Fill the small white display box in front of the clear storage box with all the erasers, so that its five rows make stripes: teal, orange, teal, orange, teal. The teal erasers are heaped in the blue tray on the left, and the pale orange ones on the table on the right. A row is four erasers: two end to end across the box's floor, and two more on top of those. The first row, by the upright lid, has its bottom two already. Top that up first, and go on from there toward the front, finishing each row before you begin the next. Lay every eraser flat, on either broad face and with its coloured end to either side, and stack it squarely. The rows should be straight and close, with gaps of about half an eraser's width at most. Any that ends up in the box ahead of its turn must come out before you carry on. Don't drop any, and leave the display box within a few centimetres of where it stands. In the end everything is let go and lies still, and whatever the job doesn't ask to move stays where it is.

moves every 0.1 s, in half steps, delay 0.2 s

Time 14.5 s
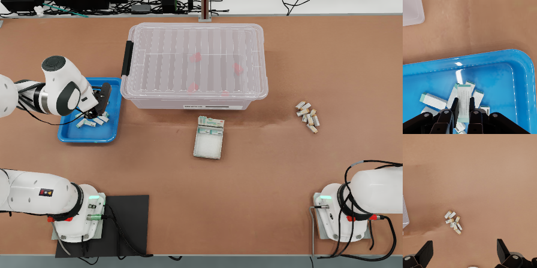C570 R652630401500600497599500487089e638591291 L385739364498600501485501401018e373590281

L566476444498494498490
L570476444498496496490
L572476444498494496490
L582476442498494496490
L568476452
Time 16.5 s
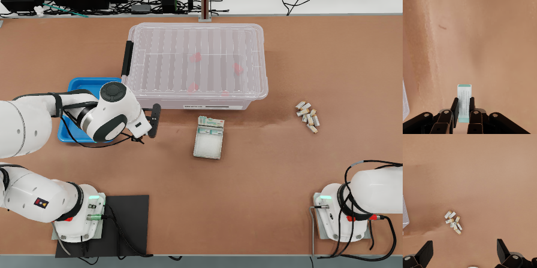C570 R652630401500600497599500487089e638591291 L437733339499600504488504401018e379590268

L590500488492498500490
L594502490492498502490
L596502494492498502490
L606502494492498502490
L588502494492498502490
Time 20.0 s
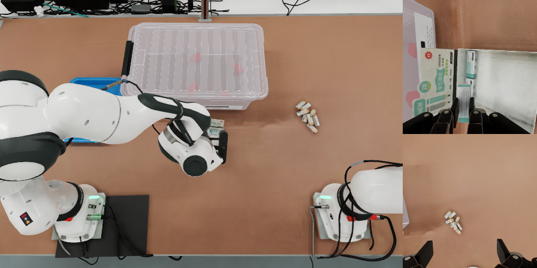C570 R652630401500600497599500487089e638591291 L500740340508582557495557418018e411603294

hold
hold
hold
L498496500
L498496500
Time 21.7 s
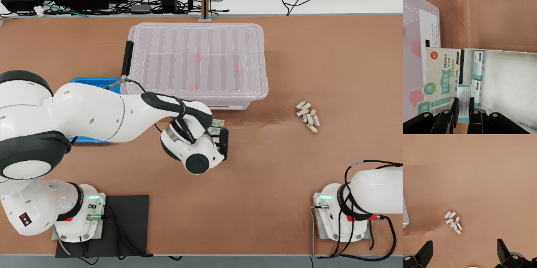C570 R652630401500600497599500487089e638591291 L500740344507581559497559419018e413604295

L512530508
L512526504
L512520502
L510516500
L510514500
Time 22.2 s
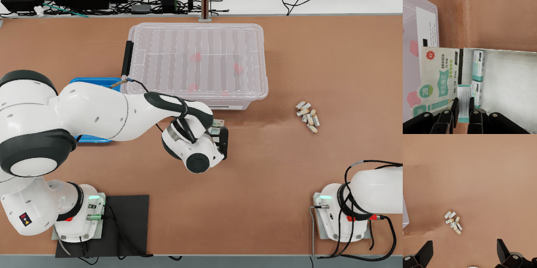C570 R652630401500600497599500487089e638591291 L500743345506580559497559420018e414606296

L506512500
L504510500
L502506500
hold
hold
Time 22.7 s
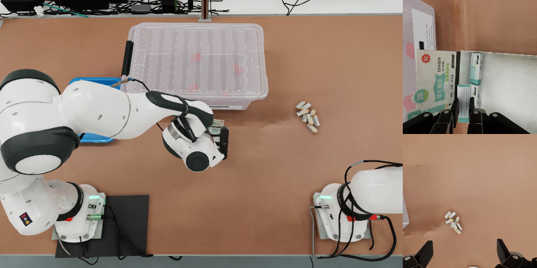C570 R652630401500600497599500487089e638591291 L501745345508581558496558419018e415607297

L500496498
L500496498
L500496498
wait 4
L500504500502504500490
L500510504502506500490
L500518506502510500490
L498526508500510502490
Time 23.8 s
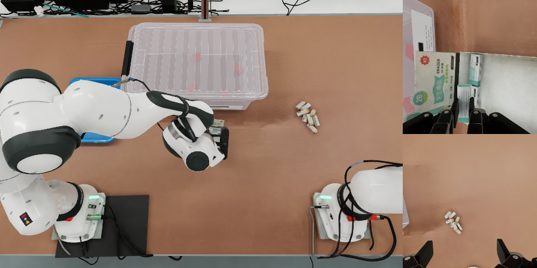C570 R652630401500600497599500487089e638591291 L502745345509581558496558419018e415607298

L494532510500512502490
L494534514500510504490
L490532514500508506490
L490528512498506506490
L488522510498502506490
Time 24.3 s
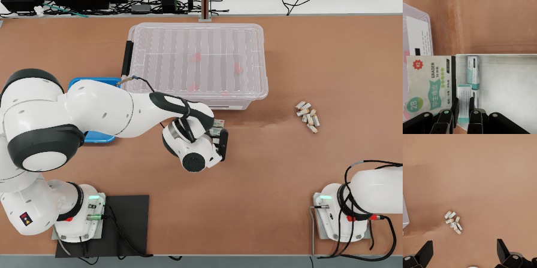C570 R652630401500600497599500487089e638591291 L502748346512580559490560420018e416608299

L486516512498500506490
L486512512500498506490
L486510510500496506490
L484510508500494506490
L484510508500494506490
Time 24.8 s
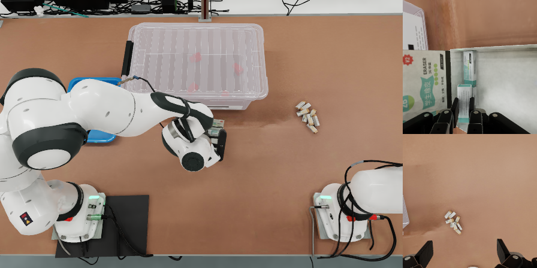C570 R652630401500600497599500487089e638591291 L500750347511581558489559420018e417609300

L484510508500494506490
L484508508498494506490
L484508506498494506490
L488506506500496506490
L492504504
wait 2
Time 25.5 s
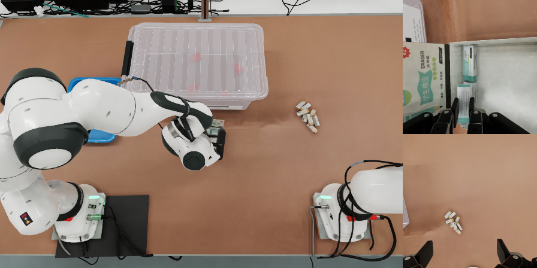C570 R652630401500600497599500487089e638591291 L498751348508581558490559420018e417610300

hold
hold
hold
hold
hold
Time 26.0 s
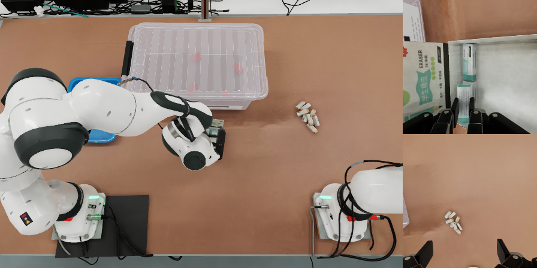C570 R652630401500600497599500487089e638591291 L498751348507581558489559420018e417610300

L502500498500500500514
hold
hold
L500500500500500500495
L500492494500500500490
L498482488500500500491
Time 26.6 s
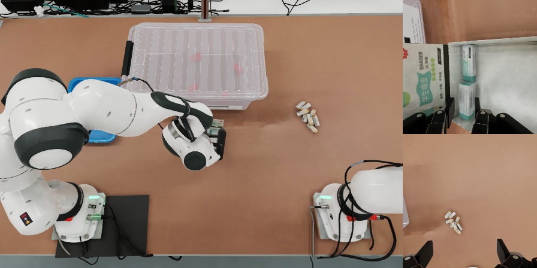C570 R652630401500600497599500487089e638591291 L498751348507581558489559420031e417610300

L496446480
L494412474498500500500
L460380474492502500500
L424360476488504500500
L416388484492504500500
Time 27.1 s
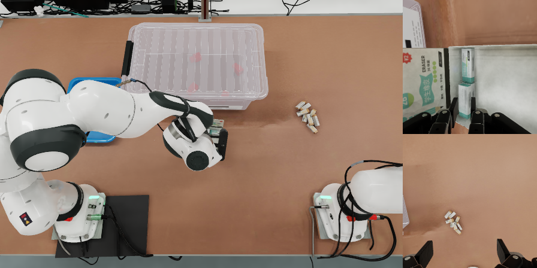C570 R652630401500600497599500487089e638591291 L500748345506583556489556418022e415608298

L390392484486504500500
L374400477480504502500
L360398475474506502500
L388418484482506500500
L380414487486504498500
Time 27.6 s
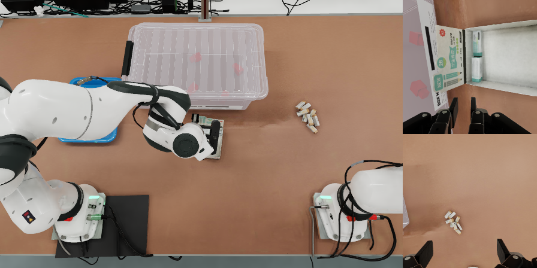C570 R652630401500600497599500487089e638591291 L488729343503589546487546412022e399596288

L384434488488504498520
L382448489486504498520
L380454497488504498518
L402466500492502498505
L404474498492502500500
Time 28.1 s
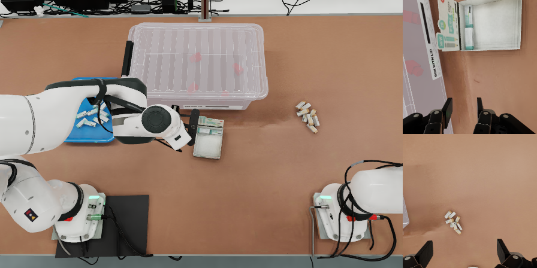C570 R652630401500600497599500487089e638591291 L470718341502594533484533407040e381590274

L402482498490502502500
L392486498488502504500
L408486500492502502500
L406490500492502502500
L404494498492502502500
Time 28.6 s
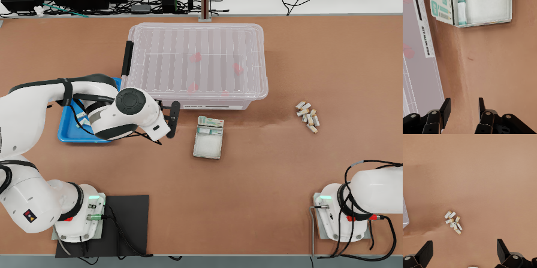C570 R652630401500600497599500487089e638591291 L454715343501597524482524405042e371589267

L394498500490500504500
L410498500492500502500
L410500502492500502500
L406506504492500504500
L396510508490502504500
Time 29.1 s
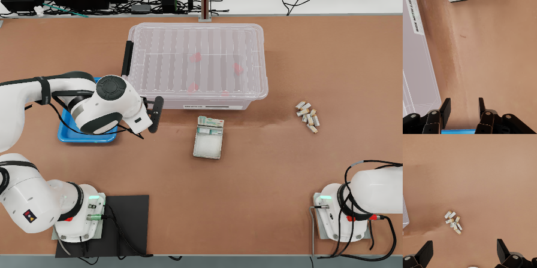C570 R652630401500600497599500487089e638591291 L439716345498599517480516403042e364590264

L412508508492500502500
L410510512494500502500
L410512516494500504500
L402518520494500504500
L416514518
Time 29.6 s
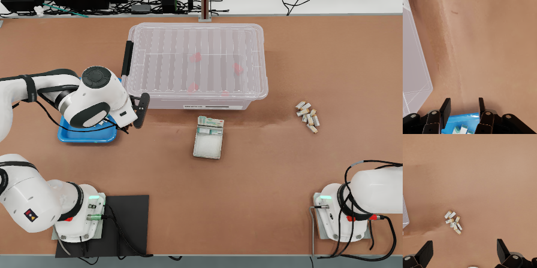C570 R652630401500600497599500487089e638591291 L425720347495599509479508403042e361590264

L414518524500502504500
L412522528504502506500
L406528536506504506500
L422524532506502506500
L420530530508504504500
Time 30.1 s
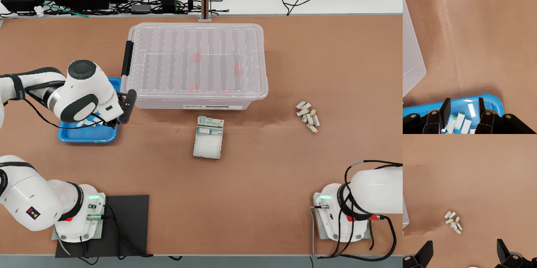C570 R652630401500600497599500487089e638591291 L411723351493600505478503402042e360590265

L416534530508504506500
L410536530510504506500
L402540528510504506500
L400540524510504506500
L422532516508504504500
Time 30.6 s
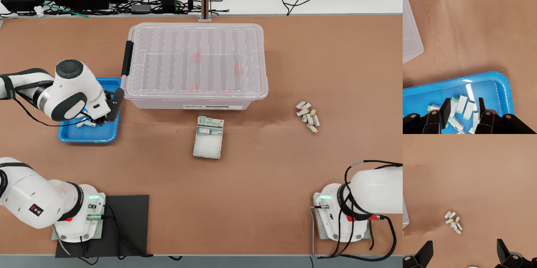C570 R652630401500600497599500487089e638591291 L397727356490599507477504403042e361590266

L426532510508504506500
L428532508510506506500
L428534502510506506500
L430536492510506506500
L438536486510506506500
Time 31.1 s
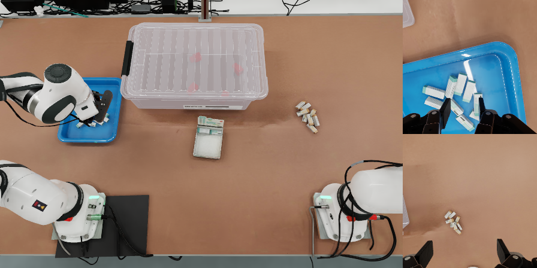C570 R652630401500600497599500487089e638591291 L382733359486599510475506403042e362590268

L448532484510504506500
L468524486508502504500
L476522488508500502500
L482520492508502502500e500500514
L486518492508502502500
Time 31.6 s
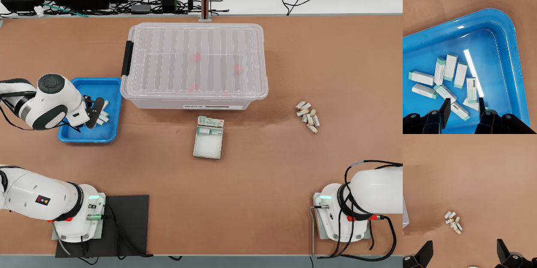C570 R652630401500600497599500487089e638591291 L371738358482597514471508405042e364590270

L488520492508500502500
L492522492508500500500
L492522494508500500500
L494524494
L496524494
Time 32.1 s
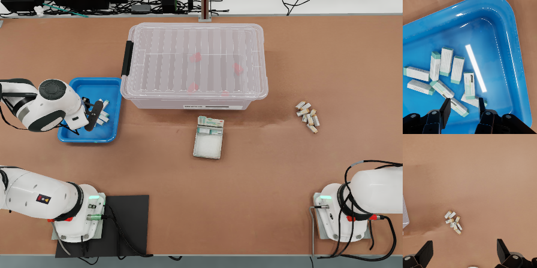C570 R652630401500600497599500487089e638591291 L368740358479596517469510405042e364590273

L500522496
L502516498
L504510500
L504504502
L504502502
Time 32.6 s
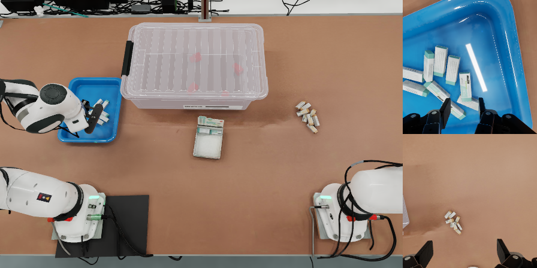C570 R652630401500600497599500487089e638591291 L367743357479596517469510406042e365590277

L506502500
L506502500
L504502498
L504504496
L502504494
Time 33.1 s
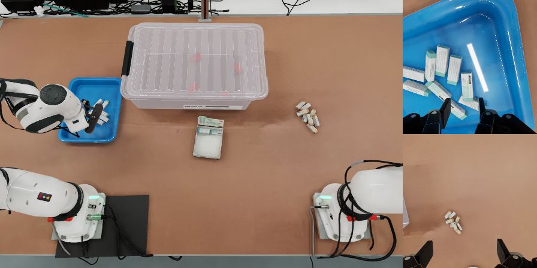C570 R652630401500600497599500487089e638591291 L367743358479596519469512406042e365590278

L502502494
L502500496
L502500496
hold
hold
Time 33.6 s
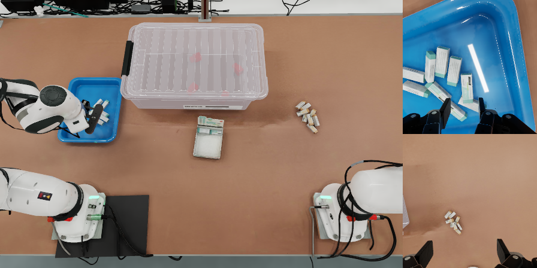C570 R652630401500600497599500487089e638591291 L367744358480596519469512406042e366590278

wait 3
L492506506
L482518512500500502500
L478526514
L478534518
L482538520
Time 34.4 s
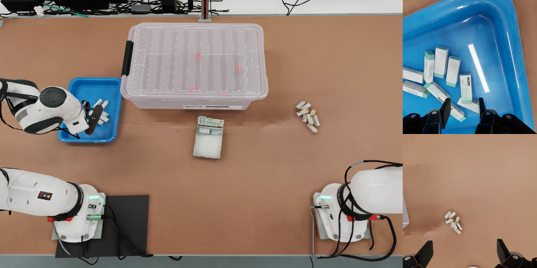C570 R652630401500600497599500487089e638591291 L367744357480596520469513406042e366590279

L486538520498498500500
L488530518
L488524518498496498500
L488520518498496496500
L488518516498494494500
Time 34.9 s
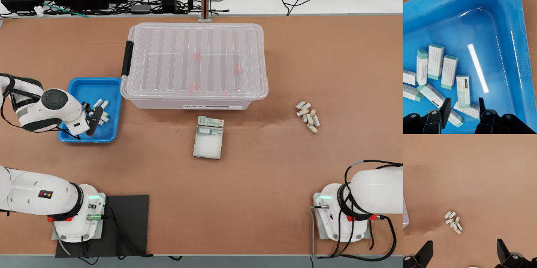C570 R652630401500600497599500487089e638591291 L365749358480596519470512405042e367591287

L486520516498492494500
L486520510498494496500
L486520508498494498500
L488516508
L488512510
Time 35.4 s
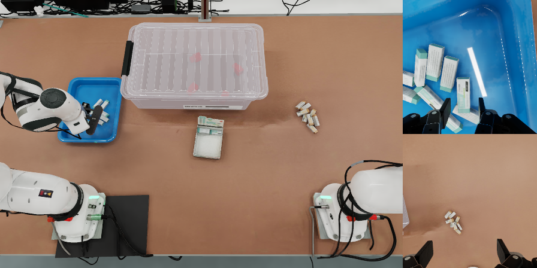C570 R652630401500600497599500487089e638591291 L365752358483597518473513404042e367592292

L488508512
L488504512
L488504512
L488504512
L490504510
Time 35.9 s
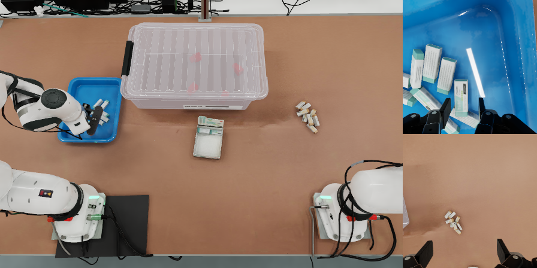C570 R652630401500600497599500487089e638591291 L365753358483597517475512404042e367593294

L494504508
L500504504
hold
hold
L504498500
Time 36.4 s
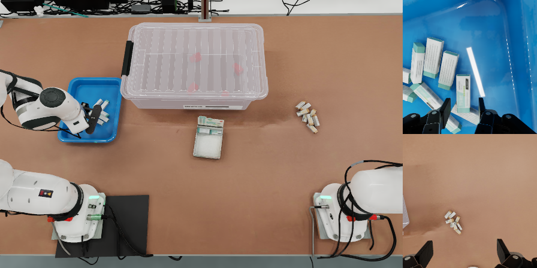C570 R652630401500600497599500487089e638591291 L363754359482597517475512404042e367593296

L502496500
hold
hold
hold
hold
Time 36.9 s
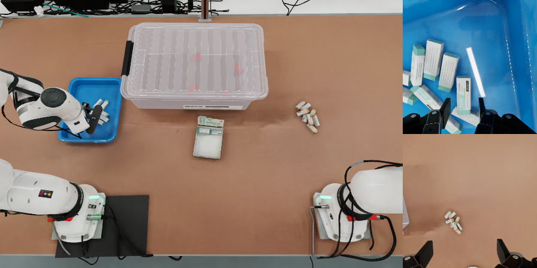C570 R652630401500600497599500487089e638591291 L363754359483597517474512404042e367593296

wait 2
R492522494500498500460 L500496500500500500460
R482546488500496500460 L500496500500500500460
R472572480502488500460 L500496500500500500460
R464588470504480500472 L500496500500500500478
R460592458504474500488 L500496500500500500481
R468572456504476500495 L500496498500500500481
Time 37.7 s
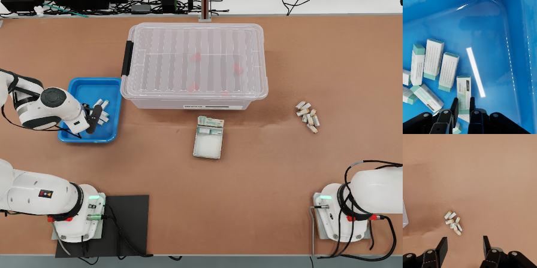C570 R651636402499600496599500488050e637591290 L363754359483597517475512404019e367593296

R468570452506472500500 L500498498500502500481
R470574454506468500500
R466584454508464500500
R472572460506470500500
R470574458506470500500 L500484496
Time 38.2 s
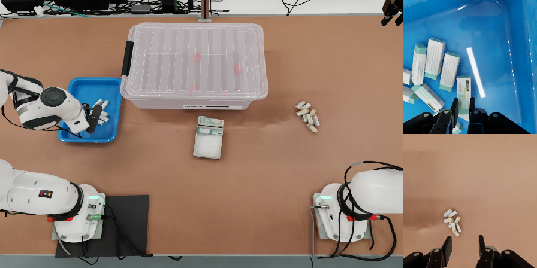C570 R645650398499600497600501504042e636590282 L363754360483597517475512404019e367593296

R468574458506468500500 L502472494
R466582458506464500500 L504458492
R470568462506470500500 L502460488
R470570460504468500500 L518448482
R470572460504468500500 L534440478
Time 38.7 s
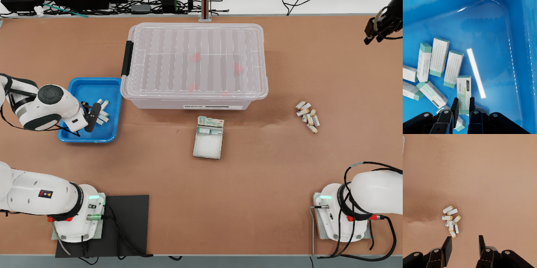C570 R639665394499600499598501522042e635589275 L363751360484597517474512404018e367592291

R466580460504464500500 L548430476
R472566464504470500500 L544438478
R470568462504468500500 L556454476500498500490
R470570462504468500500 L568472474498496498490
R466576460504464502500 L580486474494496496490
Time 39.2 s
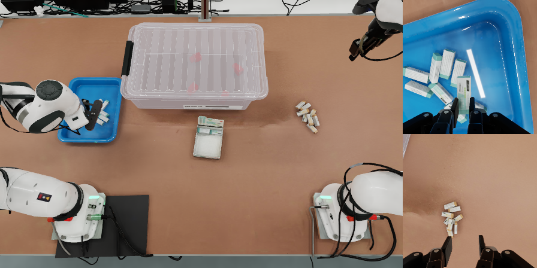C570 R634679389500600498592501539042e635589273 L370741358484597516475512404018e365590276

R472564464504470502500 L568494480
R470566464504468502500 L572496482494498498490
R468568464504468502500 L574496484494496498490
R464576462504464502500 L582496482494496496490
R468564466504470502500 L570494488496496498490
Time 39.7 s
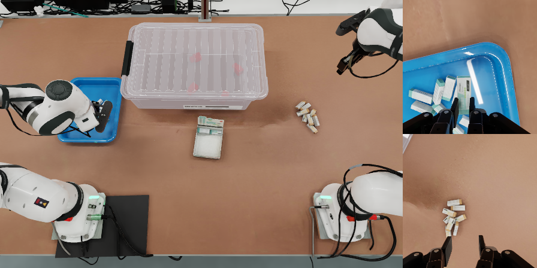C570 R629693385500600498583501555042e635589272 L383739353487598513476510404018e364590269

R468564468504470500500 L572492490496494498490
R470566470504468498500 L578492492496492498490
R468572470502464498500 L588492492496492496490
R476560476502470496500 L572492496496492498490
R480560480500468494500 L574494496496492500490
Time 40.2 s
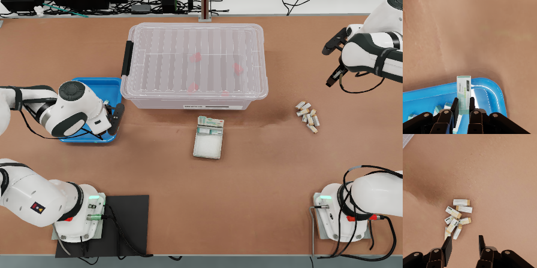C570 R623706380500600500572500570042e635589272 L398739348492599509476507403018e364590270

R482558484500466492500 L580498498494492500490
R482564484500462490500 L592500496494492498490
R486552488500470492500 L576504500494492500490
R486550488500470490500 L578508500494492500490
R488548488500466490500 L584512502492492502490
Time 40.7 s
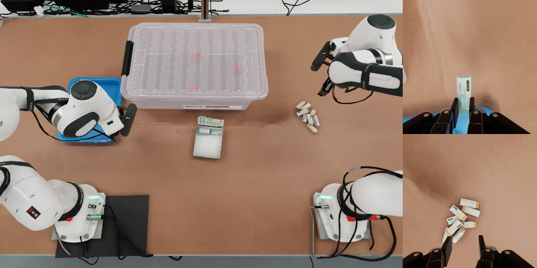C570 R619716376503600500558499582042e634589275 L412737345497600506478506403018e365589271

R486550488498462490500 L596512500490492500490
R488542488498470492500 L580514504492492502490
R490540490498470492500 L584516506496492504490
R490540490498466490500 L588518506500492504490
R490542490498462490500 L600516504502492504490
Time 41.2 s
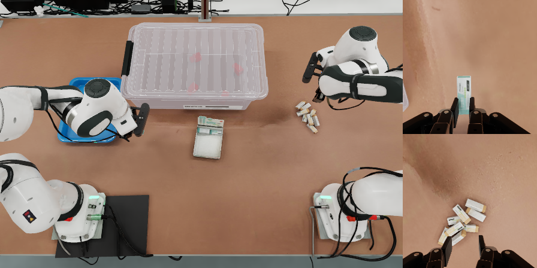C570 R616724374508600499543497590042e632589279 L426736342501600503479503402018e369589275

R490534490498468492500 L586516504500492504490
R490534490498468492500 L592518506506492502490
R492532492496466490500 L596520508512492502490
R492532492496464490500 L606520508516492502490
R492528492496470492500 L590522508516494502490
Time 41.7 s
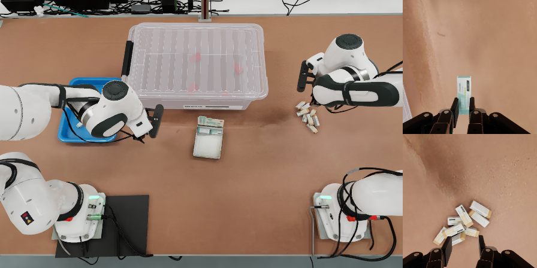C570 R615729372513599500526497596042e631590283 L439735341502600504481504402018e376590278

R492528492496468492500 L596522510516494500490
R494526494496466492500 L600524512518494500490
R492528494494462490500 L610522512520494500490
R492524494496470492500 L596524508516494500490
R492526494494464490500 L602526508518494498490
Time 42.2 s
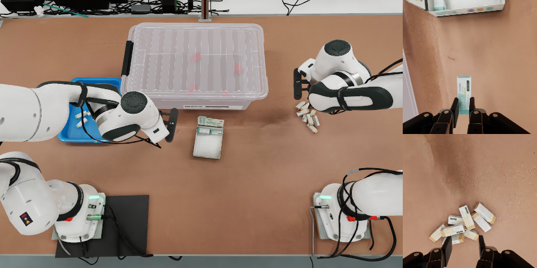C570 R614733371518598500508499600042e630591286 L453735341502599515483515403018e382591280

R490528494492456490500 L606526510522494496490
R492522496492464492500 L588526510518496496490
R492522498492470494500 L598526506518496496490
R492520500494474494500 L604528506518496496490
R494518502496476494500 L600528506518494496490
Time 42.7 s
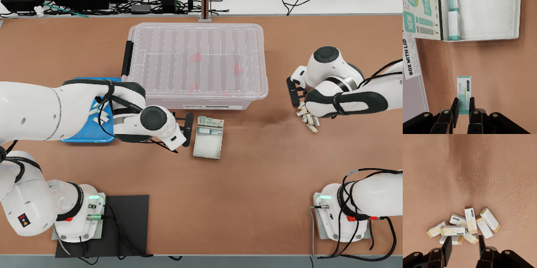C570 R613737369524597500489503599042e629591289 L467734341502596527485527405018e389592284

R494514504498482496500 L608530506522494498490
R494510504498488498500 L612532508526494498490
R496506506498492498500 L594532510522494498490
R496504506500492498500 L594534510524494496490
R496504506500492498500 L592536512528494496490
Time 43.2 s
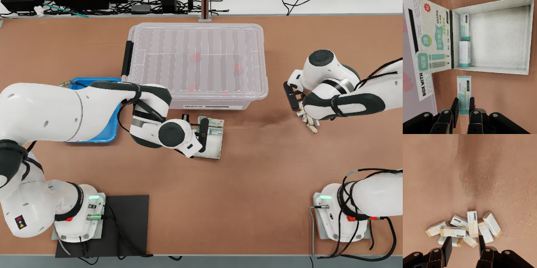C570 R612739368526597500481505598042e628592291 L482734341504592540488540409018e398595286

R498506504 L590538514530494496490
R498504502 L592540512530494494490
L586542510522494494490
L578544512514494496490
L560542514508496496490
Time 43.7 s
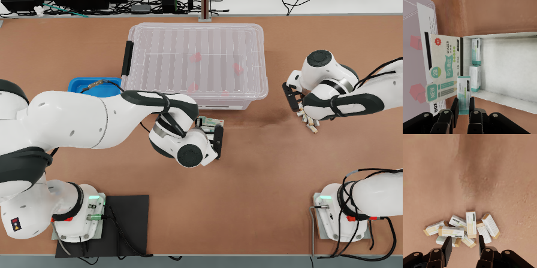C570 R612739369527596501478506597042e628592292 L495735342505584554491554417018e408599286

L552542516504496496490
L546542514504496496490
L542540510504496496490
L540542506502496496490
L538544504502496496490
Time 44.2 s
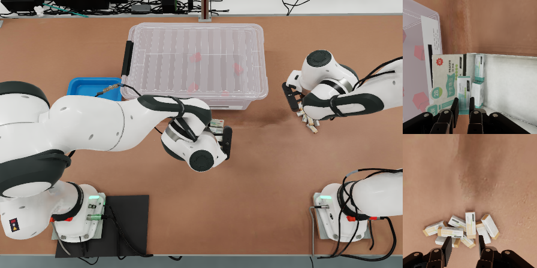C570 R612739369527596501477506597042e628592292 L502737343505582557493557418018e414603287

L536546504502494496490
L532548502502496498490
L530552502
L526548502
L522544500
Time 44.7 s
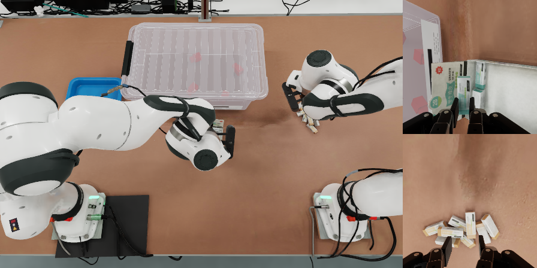C570 R612739369527596501477506597042e628592292 L505739344506582557495557418018e417605288

L522538500
L520534500
L520532500504496496490
L520532500
L516532500
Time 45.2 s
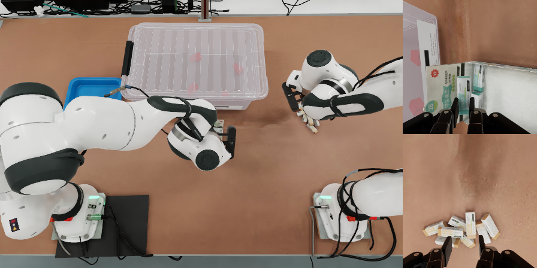C570 R612739369527596501477506597042e628592292 L506741344505582557495557418018e419607288

L512528500
L506518502
L502504504
L498494504
L496488502
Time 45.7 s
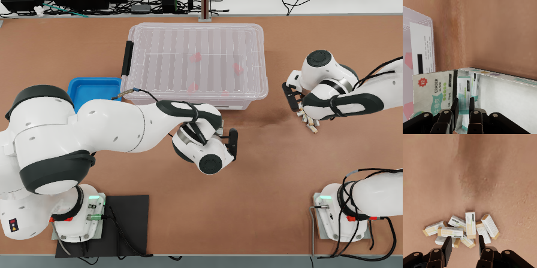C570 R612739369527596501477506597042e628592292 L508746344505581558497558419018e423610289

L496490498
L494492496
L494492496
L494492496
L494492496
L492494496
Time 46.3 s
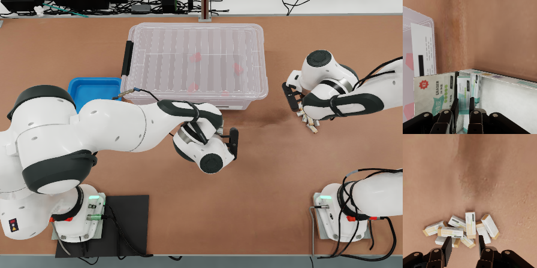C570 R612739369527596501477506597042e628592292 L509745345505581559497559419018e423610289

L492498494
L492500494
L494502496
L496502498
L500500498
